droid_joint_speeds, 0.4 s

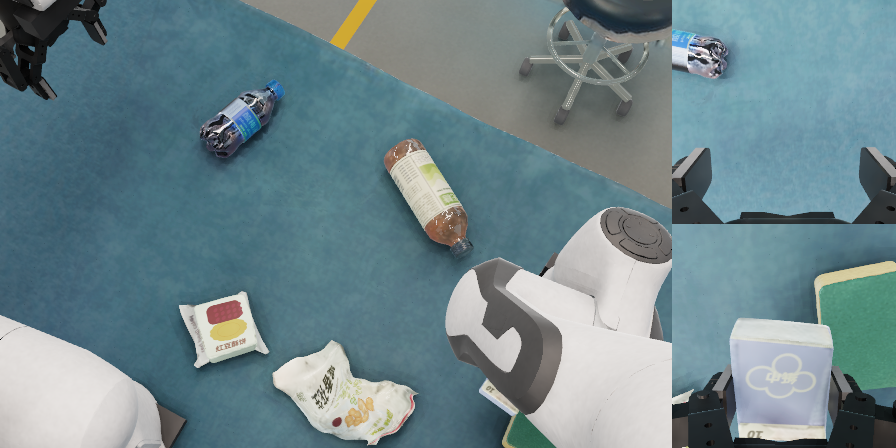R joints 17 -10 -8 -164 4 140 -31, 289 -193 95, -24 3 -97, -15 -99 1, 48. L joints 6 -28 23 -144 5 115 75, 338 433 289, -1 -13 -99, -100 9 0, 85. Camera 30 -77 1008, 35 18 -92, 46 -89 0

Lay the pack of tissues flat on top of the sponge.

[-0.15, 0.00, -0.14, -0.08, -0.25, 0.07, -0.37, 0.90, 0.00, 0.00, 0.00, 0.00, 0.00, 0.00, 0.00, 0.00]
